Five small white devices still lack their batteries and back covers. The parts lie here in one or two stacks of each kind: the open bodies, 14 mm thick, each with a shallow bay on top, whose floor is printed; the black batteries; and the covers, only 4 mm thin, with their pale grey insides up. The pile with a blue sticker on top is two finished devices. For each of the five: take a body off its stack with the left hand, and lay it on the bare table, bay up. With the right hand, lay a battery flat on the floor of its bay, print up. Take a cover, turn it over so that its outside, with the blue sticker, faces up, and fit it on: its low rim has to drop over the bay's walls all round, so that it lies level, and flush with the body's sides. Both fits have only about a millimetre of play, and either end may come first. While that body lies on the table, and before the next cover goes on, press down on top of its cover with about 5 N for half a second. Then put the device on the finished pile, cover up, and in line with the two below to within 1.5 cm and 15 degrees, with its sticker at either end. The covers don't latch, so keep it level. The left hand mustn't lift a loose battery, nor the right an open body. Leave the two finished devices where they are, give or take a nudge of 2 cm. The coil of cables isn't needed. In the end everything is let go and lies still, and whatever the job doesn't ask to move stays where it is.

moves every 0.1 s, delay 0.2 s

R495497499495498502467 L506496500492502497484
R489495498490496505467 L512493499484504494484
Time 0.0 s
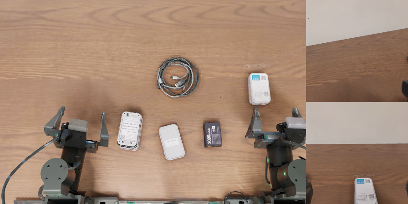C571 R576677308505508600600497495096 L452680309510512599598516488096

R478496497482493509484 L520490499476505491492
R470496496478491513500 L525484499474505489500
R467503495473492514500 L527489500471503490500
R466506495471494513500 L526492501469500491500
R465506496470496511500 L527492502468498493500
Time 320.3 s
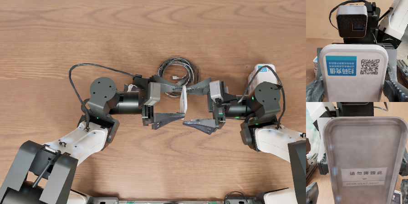C571 R516673309400501500500502600085 L517668310600501501501497400060

R516501513500507500500 L499500497
R527501521500512500500 L499500498
R536501527500515500500
R530508524491519497493 L491510507501492506500
R521515519481522494493 L483519515502484511500
R516515516482525488500 L475523524510479520500
R517516519484526482500 L469526534515476527500
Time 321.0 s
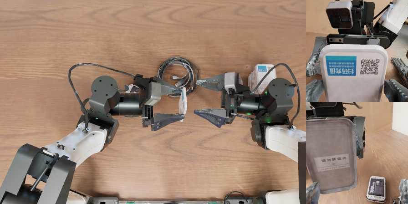C571 R526676317402506519520520596079 L516672310600508505506489401060

R518516523486525475500 L468523540522481533500
R518514528489522470500 L469515546526486537500
R518514527490517466500 L469514546525493541500
R519516527489513463500 L469516544522499543500
R519518526489509461500 L469518544517505544500
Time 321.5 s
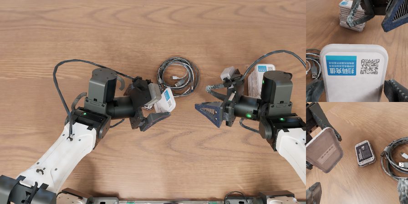C571 R532685320418546535555543572079 L504686317583551525530499404060

R520523525487506459500 L469524541512509544500
R521526522486502458500 L470525539509514543500
R521525522486499458500 L472524536506518542500
R521523522487495459500 L474523534502522540500
R520522520487493459500 L475522532499524538500
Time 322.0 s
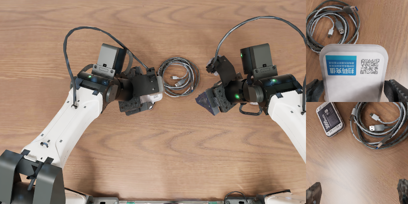C571 R536691324455588518576527560079 L492695328546587520513516402060

R519520518489491464500 L477523530497526534500
R517518517491490469500 L480525528495527531500
R514513513495493479500 L489530520496523523500
R510509510499496488500 L497535514497519515500
R507506505500497494500 L504531503497514509500
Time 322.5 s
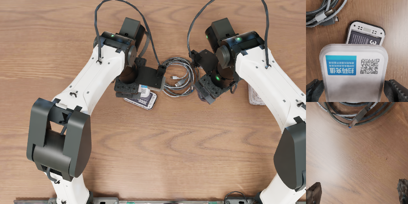C571 R541697329495600498576505565079 L484705337508600503477505403060

R504505503499498497500 L510526499496510506500
R502505502498498498500 L510518499497507503500
R501505502 L508514501498504502500
R501506501 L505509504
R501505500 L503507505
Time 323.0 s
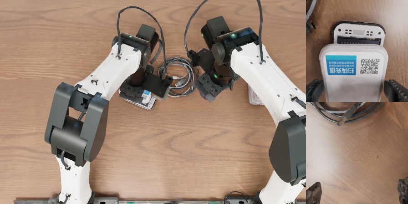C571 R542697330500600499575501566079 L486713335499600497464497407060

R501502500 L503507505
L503507505
L503507505
L503507505
L502505504
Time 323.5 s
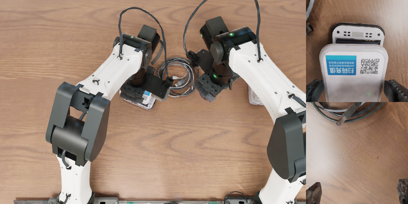C571 R542698330500600498574501567079 L486713335499600497464497407060

L502502503
L502500502
hold
hold
hold
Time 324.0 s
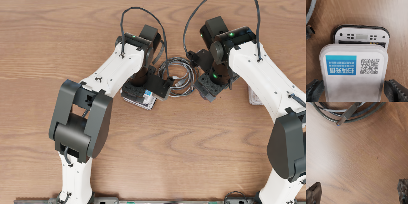C571 R542698330500600497574501567079 L487714336499600496464496407060

hold
L503506498499502500500
L506511495497504501500
L506512494497504501500
L505511494497503501500
L502506496
L501504497
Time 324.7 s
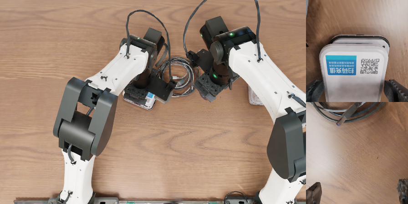C571 R542698330500600497574501567079 L489718334497600493460493408060

L500503498
L499503497
L499503497
L499503497
L499502497
L499503496
L499502497
L499502496
L499502496
L499502496
L499501498
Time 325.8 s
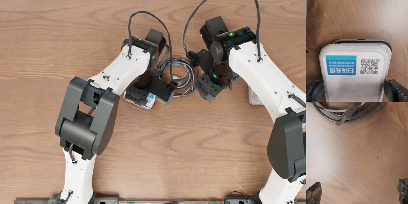C571 R542698330500600497574501567079 L489719334497600494460493409060

hold
hold
hold
L500500499499500500500
L499500498
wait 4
L500500499499500500514
L500500499499500500507
hold
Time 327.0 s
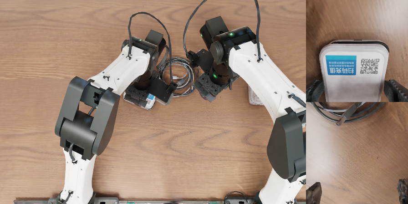C571 R542698330500600497574501567079 L489719334497600493460492409064

hold
hold
hold
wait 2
L500498500
L499498498499500501500
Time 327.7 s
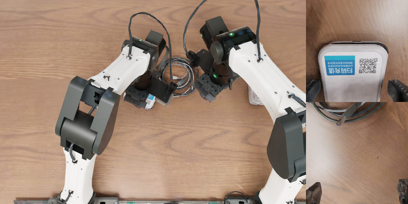C571 R542698330500600497574501567079 L489719333497600492460492409067

L498498496498500501500
L498498496498500501500
L498498497499500501500
L499498499
hold
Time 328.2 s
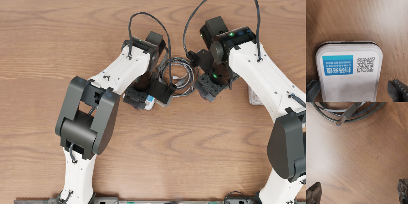C571 R542698330500600497574501567079 L488719332496599489460488409067

hold
hold
hold
hold
hold
L500498501
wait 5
L501491503503500499511
L502483505505500498511
L503474508507500497506
L505465510510500496500
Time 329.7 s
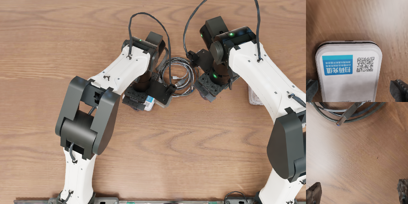C571 R542698330500600497574501567079 L488719331495599488460488409077

L503471512513500495500
L500482512514500495500
L496498508512500496500
L492509502509501497500
L492509498505501499460
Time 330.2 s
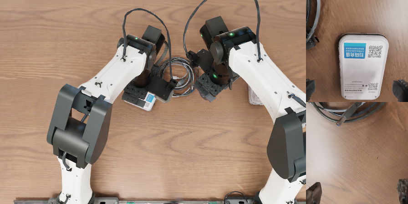C571 R542698330500600497574501567079 L489712335501600502459502409077

L492504497502500500460
L493500500502499500473
L494501501502499500492
L493506499500499501500
L493510497499499502500
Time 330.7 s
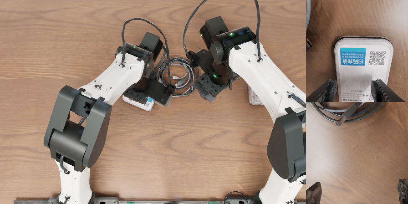C571 R542698330500600497574501567079 L489716334502600504458504409031

L492516496497499502500
L492523494495499503500
L492522494495499503500
L493517496497499502500
L493514497
L493514497
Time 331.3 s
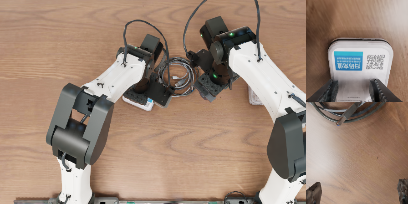C571 R542698330500600497574501567079 L488718333500600502458501409031

L493514497
L493514497
L493514496497499502500
L493513496497499502500
L493513496497499502500
L493513496497499502500
L493513496497499502500
L493513496497499502500
L493513496497499502500
L493513496497499502500
L493513496497499502500
L495499499501499500500
L496486503505499498500
L497478504507499497500
L498471506508499497500
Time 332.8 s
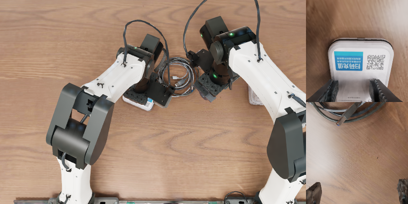C571 R542698330500600497574501567079 L488719334501600503458503409030

L484463508508495497500
L470458509507490497500
L447460510506483498500
L432466508504479499500
L426471506503477499540
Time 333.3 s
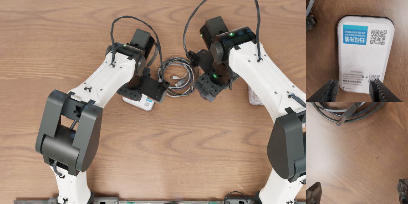C571 R542698330500600497574501567079 L480710337502600508467509406030

L425474505503477500540
R482501501502497501500 L426473504503478500529
R465502502503493502500 L427472505503478500510
R443503503505489503500 L430469509505479500505
R430503506506487505500 L433467514507480501500
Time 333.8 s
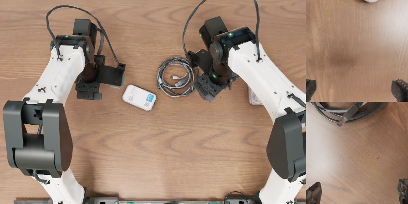C571 R539698330501600498572501569079 L447706337499600505501505400079

R425503506506487506500 L444472512506484501500
R425503506506487506500 L453479509504486501500
R424503505505487507500 L473487506502492501500
R423504504505486507500 L488491504502496500500
R426506504504487507500 L497491504
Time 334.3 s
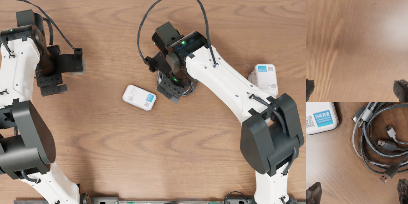C571 R509700333495600506556497583079 L424698340497600509524510403079

R430508503503487508500 L499490504
R452518501501491506500 L499490504
R473527499500494504500 L499490504
R488528497498497501500 L499492504
R498528494496498498500 L499494502
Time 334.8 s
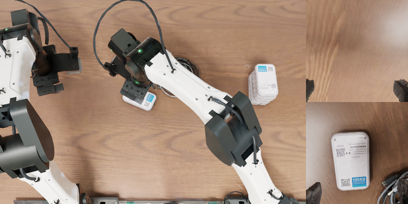C571 R485705336486598511544496590079 L423697341496599510524510404079

R501525492495498498500 L500496501
R501521492495498498500 L500497500
R500515493496498499500 L501498500
R499511493497498500500 L501498500
R499509494497498500500 L501498500
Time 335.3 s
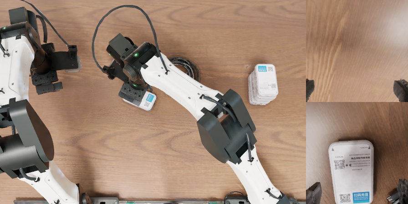C571 R485710336488599510544497590079 L423697341496599510525511404079

R499509494497498500500 L501498500
R499509494497498500500 L500498500
R499509494497498500500 L500498500
R499508494498498500500 L500498500
R499506495 L500498500
R499503497
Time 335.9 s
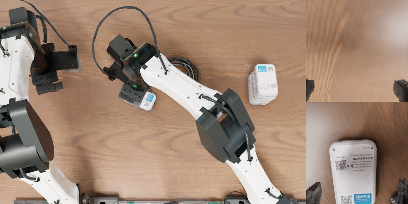C571 R485712335488599508543498590079 L423697341497599511525511404079

R499501498
R499500499
hold
hold
hold
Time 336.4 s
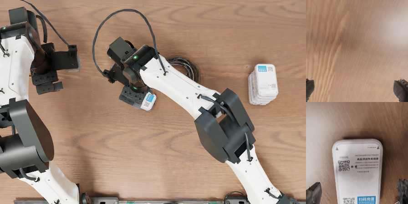C571 R485713334488599507542499591079 L423697341497599511525511404079

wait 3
R501508500499499499500
R502517499497499497500
R504522498496499496500
R504524498496499496500
R503515499497500497500
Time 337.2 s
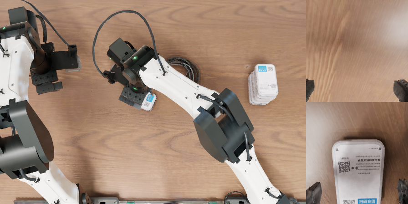C571 R485717333490599505542500591079 L423696342497599511525512404079

R502508499
R501503500
hold
hold
hold
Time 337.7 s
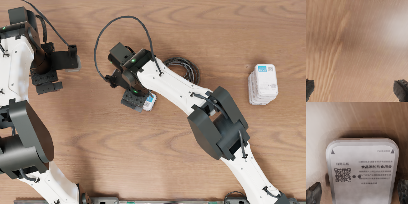C571 R486721333492600502541501591079 L423696342497599511525512404079

hold
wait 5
R499499502
R499499502
R499498502
R499497502
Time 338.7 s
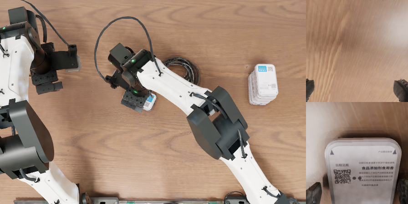C571 R486721333493600502541501591079 L423696342497599511525512404079

R499498502
R499498501
R500499501500500500474
R500499500500500500474
R500499500500500500488
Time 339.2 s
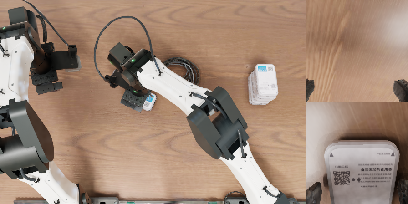C571 R486721333492600502541501591065 L423696342497599511525512404079

R500500500500500500494
R500500500500500500494
R500500500500500500494
R499491501502500502504
R497482503503500503500
R497471503505500504500
R495460505507500507500
R513453506506506506500
R533449506505512505500
R555451506504519504500
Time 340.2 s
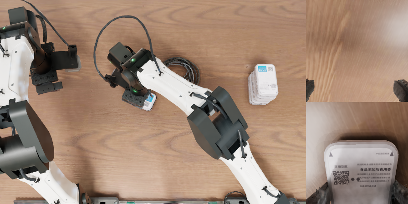C571 R486718333491600504541500591060 L423696342497599511525512404079

R571458509503525503500
R577464510503528502500
R576467508503529501500
R575468506503528501500
R576469506503528500500
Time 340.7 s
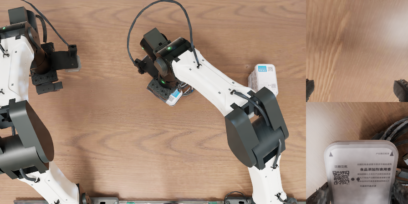C571 R512706335492600505567501575060 L423696342497599511525512404079

R579469504503528500500
R580471503502528499500
R580472501502528499500
R578473501502527499500
R578473500502527499500
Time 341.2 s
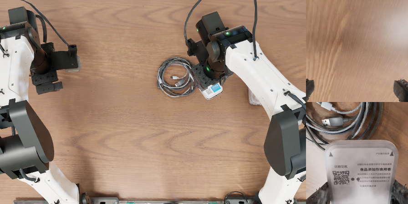C571 R544697338494600506590503544060 L423696342497599511525512404079

R578473500502527498500
R575472502503526498500
R572469506505524498500
R551485506505517497500
R533505504504511497500
